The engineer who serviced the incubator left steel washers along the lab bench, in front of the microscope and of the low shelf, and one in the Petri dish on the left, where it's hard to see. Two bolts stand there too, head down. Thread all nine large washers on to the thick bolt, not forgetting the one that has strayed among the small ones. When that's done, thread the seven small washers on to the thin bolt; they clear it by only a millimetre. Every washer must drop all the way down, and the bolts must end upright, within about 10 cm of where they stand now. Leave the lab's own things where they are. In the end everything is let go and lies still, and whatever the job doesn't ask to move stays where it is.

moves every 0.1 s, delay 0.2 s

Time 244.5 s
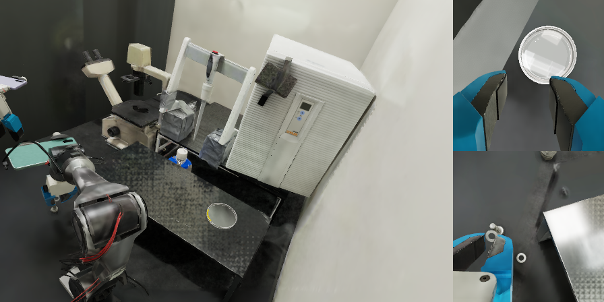C533 R413676393466587535575502567016 L341672451499595531600501499044

hold
R498502501
R494504502
R492506504
R491507505
R494506505
R495505504
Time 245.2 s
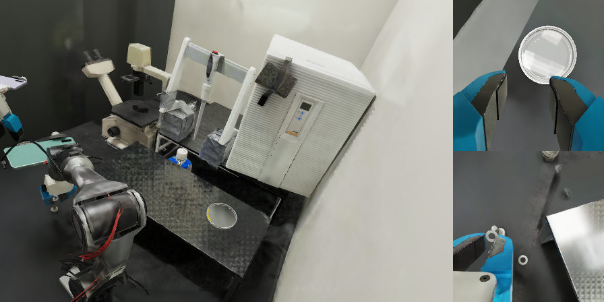C533 R411677394466587535575503567016 L341672451499595531600501499044

R495505504
R495506504
R496506505
R496505505
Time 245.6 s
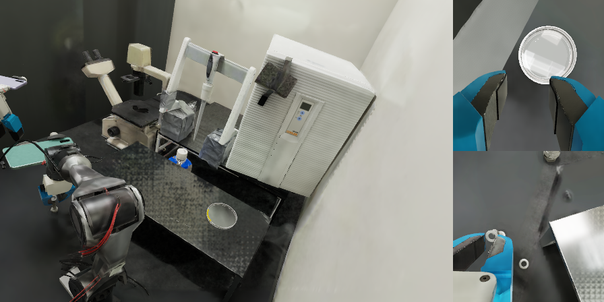C533 R410678395466587535575503567016 L341672451499595531600501499044

R497505504
R497504504
R498504503
R498503503
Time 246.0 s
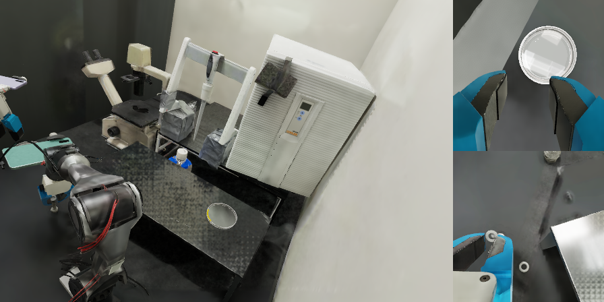C533 R409679395466587535575503566016 L341672451499595531600501499044

R499503502
R499503502
R499503502
R499503502
R499502501
